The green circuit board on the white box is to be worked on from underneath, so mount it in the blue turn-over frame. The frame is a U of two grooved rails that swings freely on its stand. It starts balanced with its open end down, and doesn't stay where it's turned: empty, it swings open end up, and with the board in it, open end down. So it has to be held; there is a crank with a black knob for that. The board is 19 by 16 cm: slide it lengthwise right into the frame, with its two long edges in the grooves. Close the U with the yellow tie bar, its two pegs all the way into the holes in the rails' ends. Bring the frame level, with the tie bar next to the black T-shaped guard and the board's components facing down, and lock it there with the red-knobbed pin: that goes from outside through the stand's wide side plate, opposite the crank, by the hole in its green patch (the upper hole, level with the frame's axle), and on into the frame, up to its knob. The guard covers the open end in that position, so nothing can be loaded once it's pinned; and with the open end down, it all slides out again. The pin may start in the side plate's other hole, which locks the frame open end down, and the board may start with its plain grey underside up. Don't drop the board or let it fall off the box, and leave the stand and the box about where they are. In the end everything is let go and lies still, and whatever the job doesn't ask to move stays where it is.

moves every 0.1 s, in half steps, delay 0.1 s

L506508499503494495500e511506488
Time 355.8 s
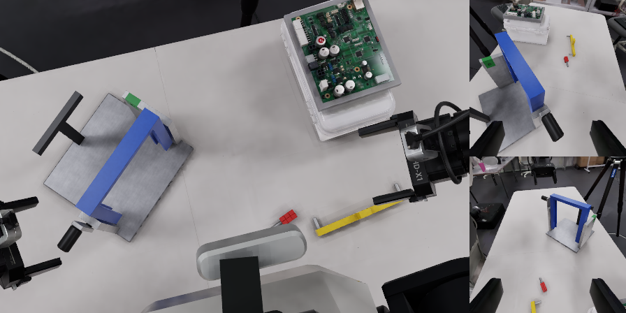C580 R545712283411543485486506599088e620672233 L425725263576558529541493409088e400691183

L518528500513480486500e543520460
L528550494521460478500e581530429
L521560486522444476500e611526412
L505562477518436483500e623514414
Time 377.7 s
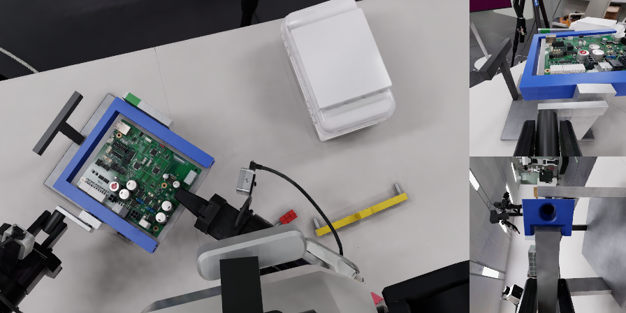C580 R472755280418506556505600497015e569714217 L419758270552537577583500444022e422704178

R493502505500498500540
R500500502500500500540
R502502500500500500532
R502508498498500500512
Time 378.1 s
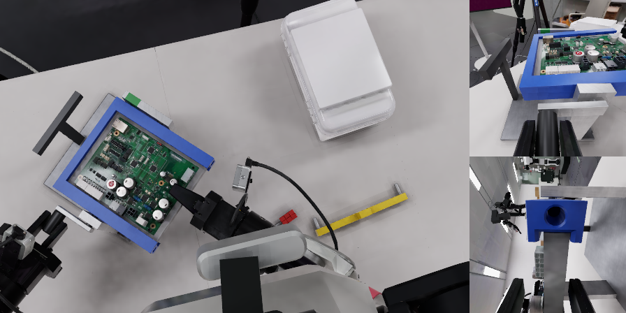C580 R470753281417505556504600498048e568715219 L419758270552537577583500444022e422704178

R502510498
R502510498
R502506500
R502504500
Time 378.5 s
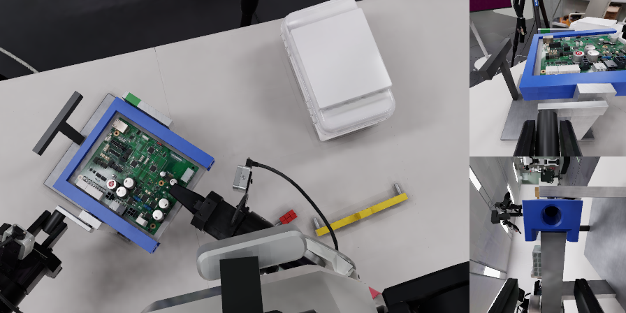C580 R470754281417505556504600497055e568715219 L419758270552537577583500444022e422704178

R511502494
R521500486
R524498483
R532474476
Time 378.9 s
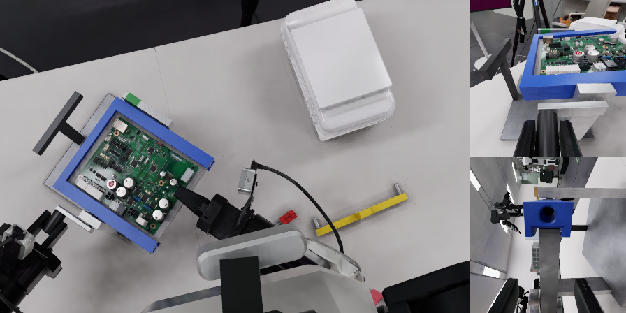C580 R473754279417506556505600497055e571713217 L419758270552537577583500444022e422704178

R543450470
R551438462501494484500
R556432459501490467500
R558424457501488466500
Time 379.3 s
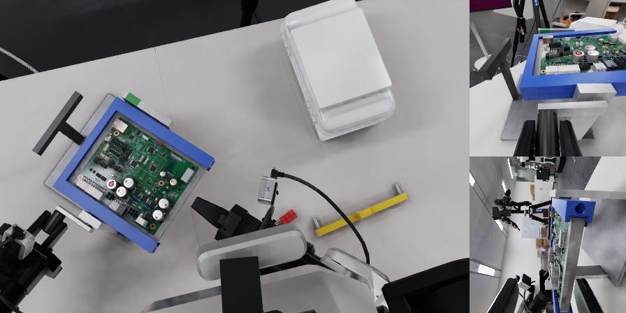C580 R482744273417513554513599497055e583707211 L419758270552537577583500444022e422704178

R560422460503488468500
R535454479502492482500
R511488496
hold
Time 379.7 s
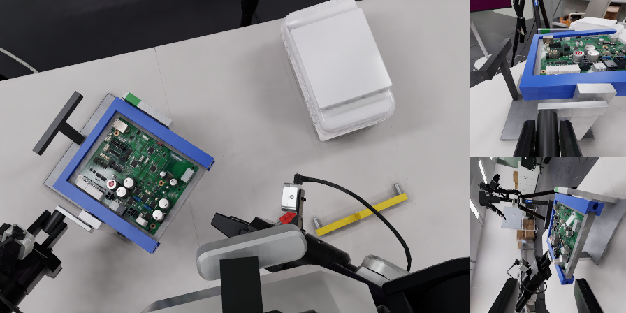C580 R491733266417527548531595499055e597696206 L419758270552537577583500444022e422704178

hold
hold
R499506494501498496500e503500505
R495528474497486487500e513500525
R498558451495472474500e527500557
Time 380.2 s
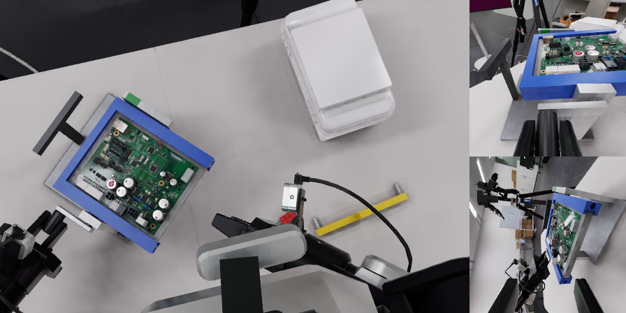C580 R491734265416530546533594500055e598696209 L419758270552537577583500444022e422704178

R517586440494464462500e538496582
R548612437497458446500e542486599
R590624452502458435500e541474611
R635626480506462426500e539460615
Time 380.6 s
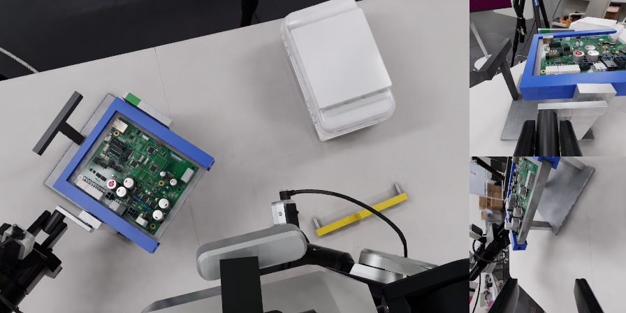C580 R498754253422559522561578509055e606694226 L419758270552537577583500444022e422704178

R673614515513466421500e533448612
R695588546517474422500e527438600
R698558569520484427500e521434582
R680528578522490437500e515438563
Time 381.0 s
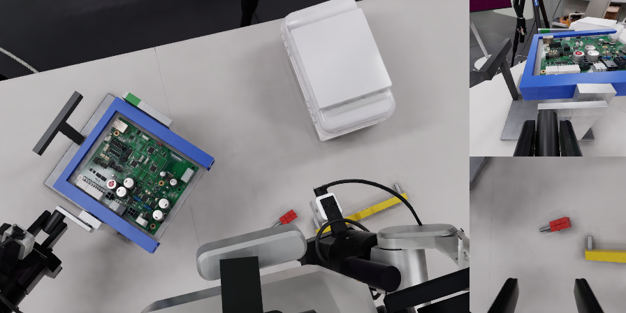C580 R536776258463591516590531531055e612683247 L419758270552537577583500444022e422704178

R641506567518494453500e511450543
R585498543510496472500e505468524
R530498515504498491500e502488509
R506500501
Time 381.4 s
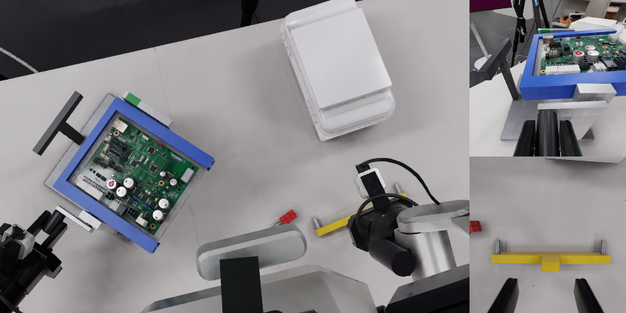C580 R560778270490596526593500536055e614674256 L419758270552537577583500444022e422704178

hold
hold
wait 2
R502512502500500500491
R501524506500500500491
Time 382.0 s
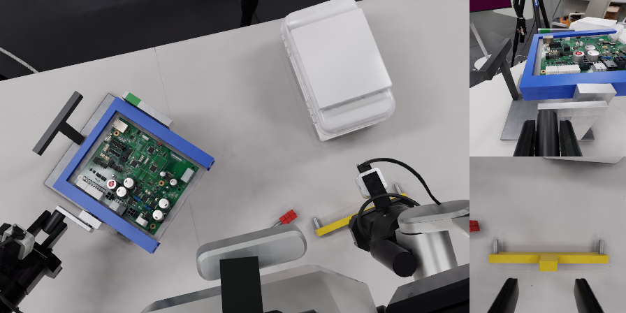C580 R561779270490596526593500536053e614674256 L419758270552537577583500444022e422704178

R496528507500500500494
R497522505
R495522503
R495526503
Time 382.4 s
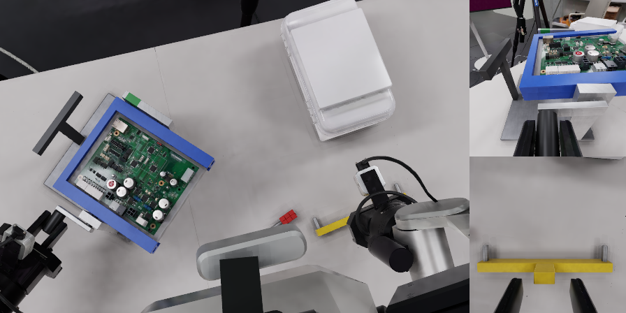C580 R561784272490596526593499536046e613677256 L419758270552537577583500444022e422704178

R495528505
R495526505
R493520503
R496514501
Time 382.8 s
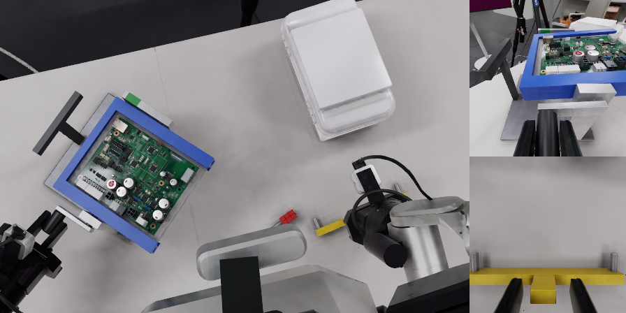C580 R561789273490596526593499536046e611681256 L419758270552537577583500444022e422704178

R496506499498500500460
R497502497498500500460
R496500499500500500469
R497500497500500500476
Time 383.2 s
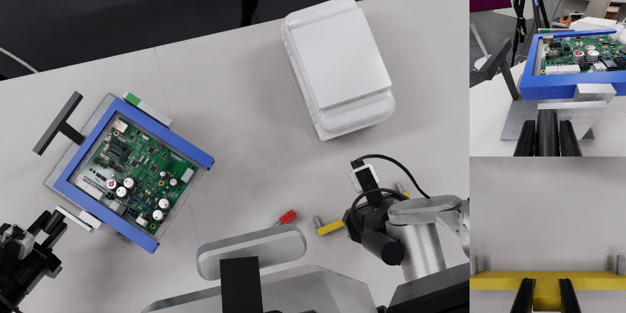C580 R561790273491596526593499536024e610682257 L419758270552537577583500444022e422704178

R497502497500500500476
R497502497500500502476
R498486498
R498470498
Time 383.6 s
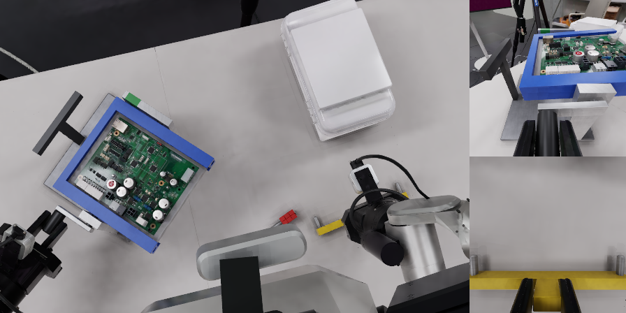C580 R560789273490596526593500536024e610681257 L419758270552537577583500444022e422704178

R468444497498484498490
R437426497497468497490
R453452500498480502490
R489488502
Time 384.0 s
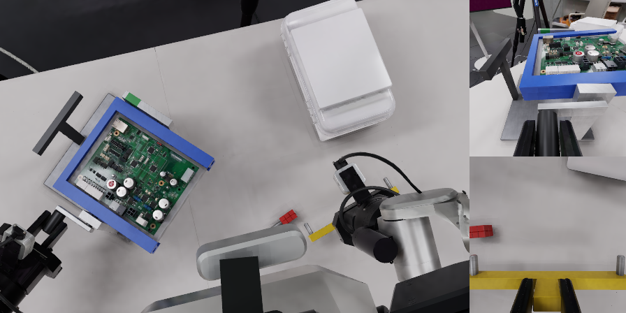C580 R553779273488597523588500548024e610677261 L419758270552537577583500444022e422704178

R502500498
hold
hold
R487498503e495506503
R452496514502498502490e478524518
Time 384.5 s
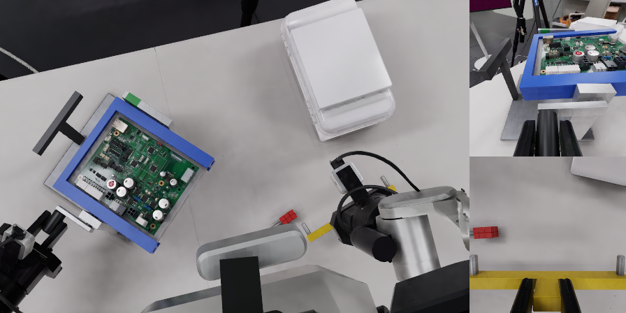C580 R552778273488597523587499548024e609678262 L419758270552537577583500444022e422704178

R400488527500496508490e451542536
R360476531498492510490e425550555
R333460525498486510490e399550570
R320442510496476507490e377542576
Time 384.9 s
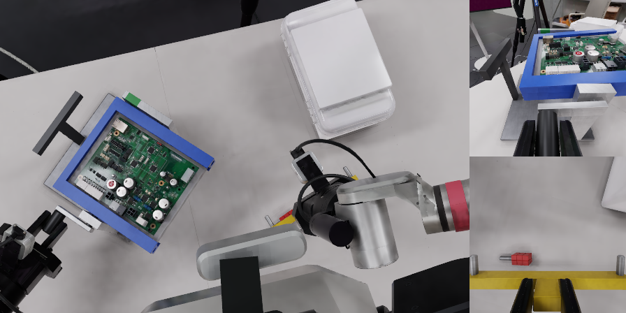C580 R530774277483596521585504552024e597685271 L419758270552537577583500444022e422704178

R326428491498468502490e361526574
R344420474500464498490e354506569
R371420462501460494490e361488556
R405430459502462492490e377480539
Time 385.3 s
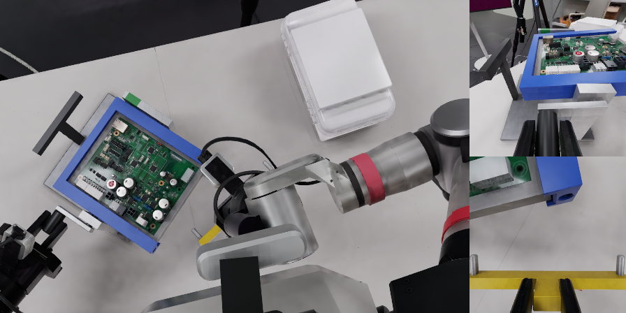C580 R496759274480597514571504570024e570690285 L419758270552537577583500444022e422704178

R436444464504470493490e407478525
R466466478505482495490e442484512
R488488491502492498490e477494503
hold
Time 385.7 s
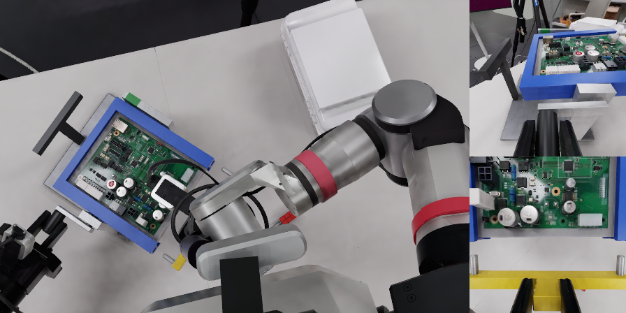C580 R485750268482597513557500582024e553686290 L419758270552537577583500444022e422704178

hold
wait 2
R493500503
R486500507
R481500512
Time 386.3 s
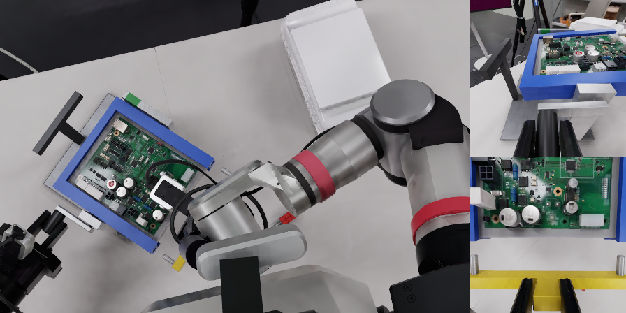C580 R484750268482598513556500583024e552686290 L419758270552537577583500444022e422704178

R486500507
R488498508
R486498507
R486498509
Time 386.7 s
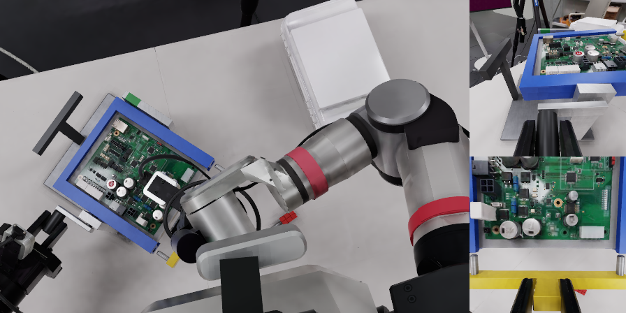C580 R482750270482598513556500583024e551686290 L419758270552537577583500444022e422704178

R488500508
R488500508
R488498508
R486496509
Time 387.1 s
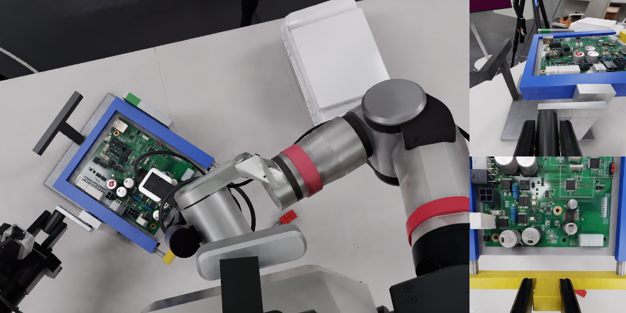C580 R480750271482598512556500583024e549685290 L419758270552537577583500444022e422704178

R486496507
R490498506
R491498504
R493498505
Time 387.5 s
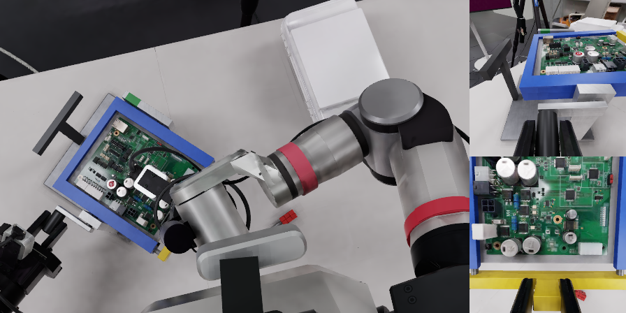C580 R478750272482598513556500583024e548685290 L419758270552537577583500444022e422704178

R493498505
R493500505
R491498504
R493498505
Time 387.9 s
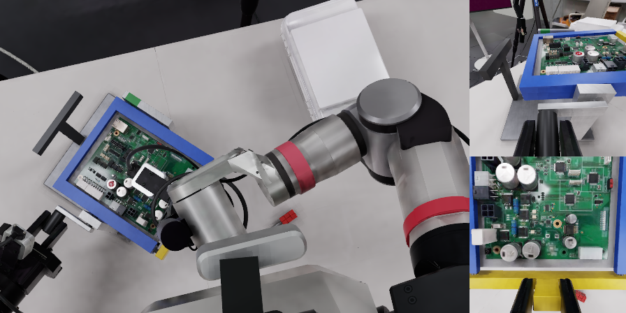C580 R477750273482598513556500583024e547685290 L419758270552537577583500444022e422704178

R493498505
R493498503
R491498504
R491498504
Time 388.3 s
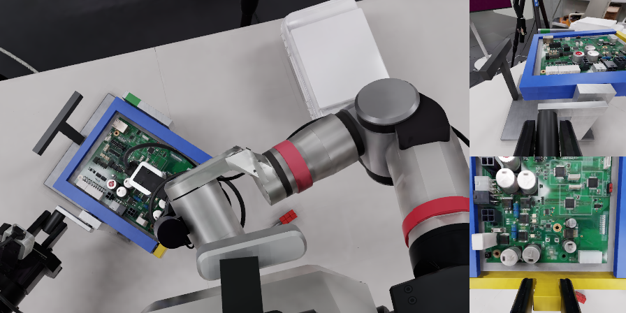C580 R476750274482598513557500583024e547685290 L419758270552537577583500444022e422704178

R491498504
R493498503
R495498503
R495498503
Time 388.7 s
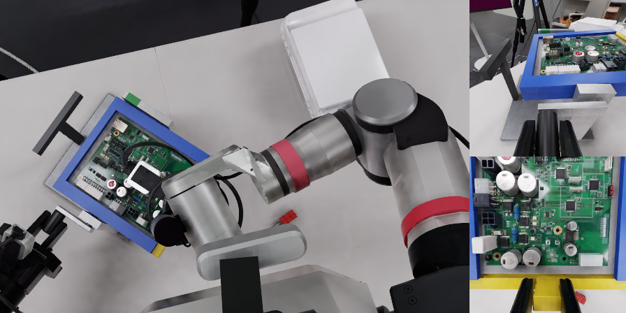C580 R476751274482598513556500583024e546685290 L419758270552537577583500444022e422704178

R495498503
R495498503
R495498503
R495498503
R495498503
R495498503
R495498503500500500524
R495498503500500500524
R498498502500500500519
hold
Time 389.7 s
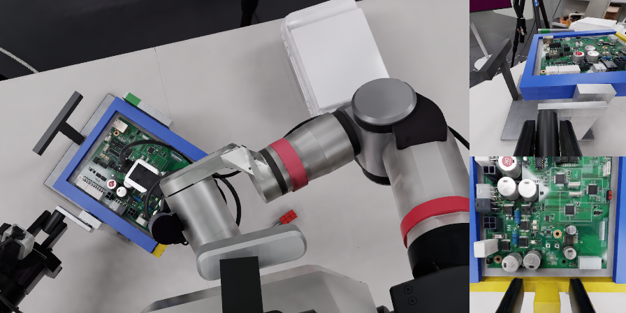C580 R475750274482598513557500583045e546684290 L419758270552537577583500444022e422704178

hold
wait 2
R508468493
R515434489
R539420498498516502500
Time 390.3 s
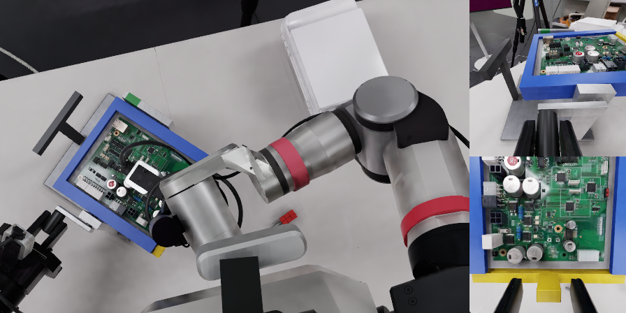C580 R476746273483598512556500583046e546683291 L419758270552537577583500444022e422704178

R565420504494532501500
R542454505496520499500e531468519
R512490503e508480510
hold
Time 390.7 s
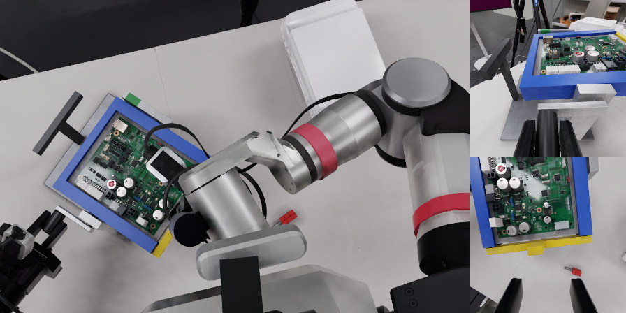C580 R484733273484598512567502574046e551678295 L419758270552537577583500444022e422704178

hold
hold
hold
hold
hold
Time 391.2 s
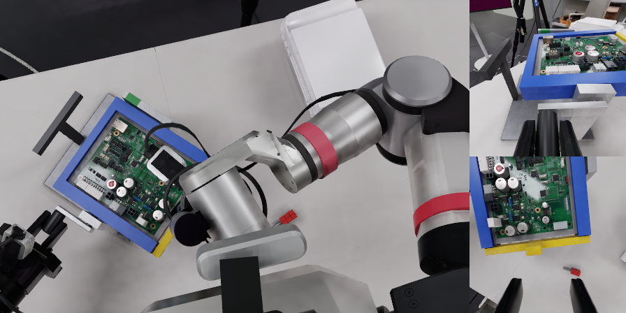C580 R485734274484598512567502574046e551677295 L419758270552537577583500444022e422704178

hold
L502512498
L505524497
L505522497
L507520495
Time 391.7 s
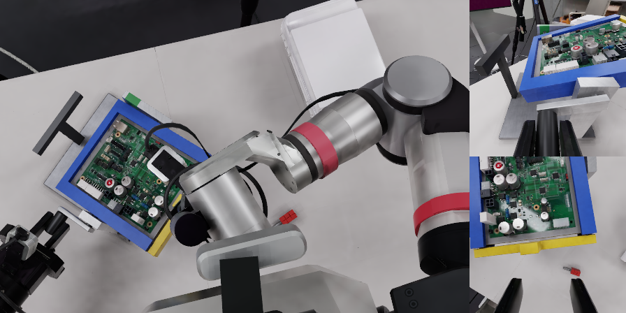C580 R485734274484598512567502574046e552677295 L419761270552537577583501444022e422705179

L510522494
L510520494
L512518492
L514518491
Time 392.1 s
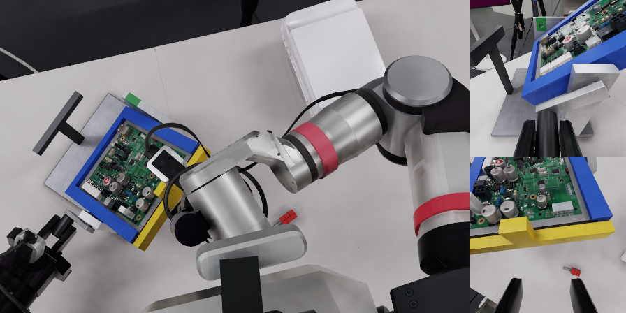C580 R485734274484598512567502574046e552677295 L421766268552537577583501444022e424706180

L514516491
L517514489
L519514488
L519512488
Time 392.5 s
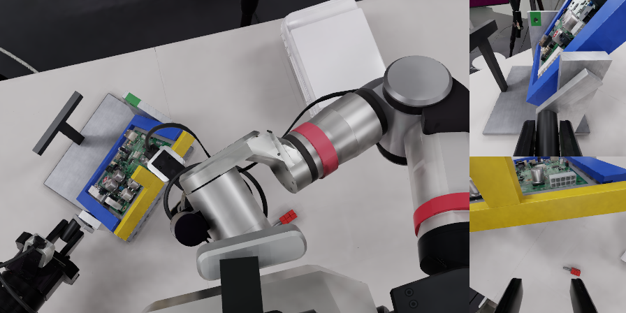C580 R485734274484598512567502574046e552677295 L424769266552537577583501444022e426706180

L519510486
L522508484e503494484
L521506486e501492484
L521502486
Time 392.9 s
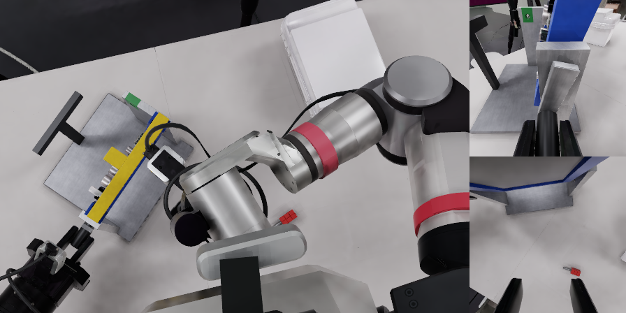C580 R485734274484598512567502574046e552677295 L428771264552537577583500444022e428706178

L524500485
L522498484
L521494486
L524492485
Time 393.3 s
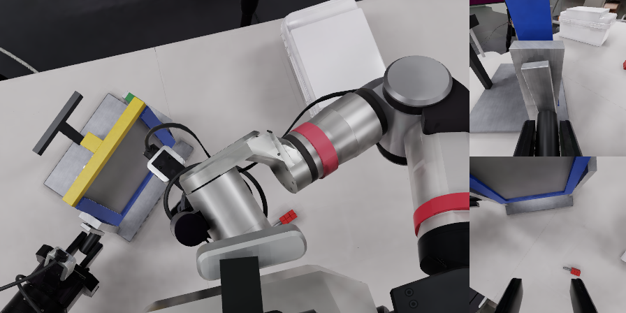C580 R485734274484598512567502574046e552677295 L432771261552537577583501444022e430705175

L521492486e498486479
L521486486e495482474
L524480483
L524474483
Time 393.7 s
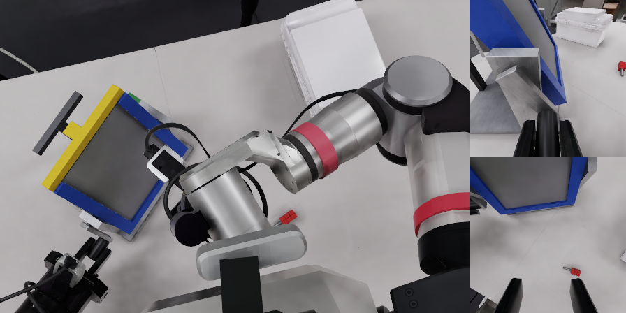C580 R485734274484598512567502574046e552677295 L437769258552537577583500444022e431702170

L521470486
L517466489
L512464490
L508462493e487472475
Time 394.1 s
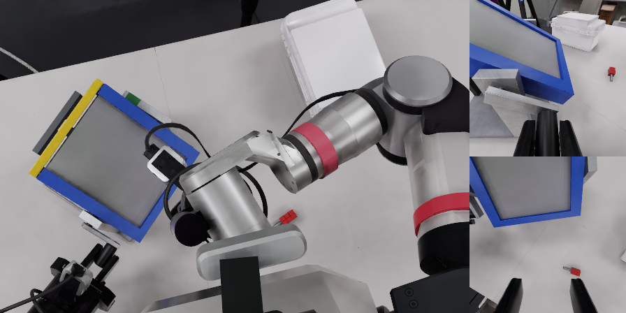C580 R485734274484598512567502574046e552677295 L441763255552537577583500444022e433698164

L505462497e480472477
L500478498
L498492500
hold
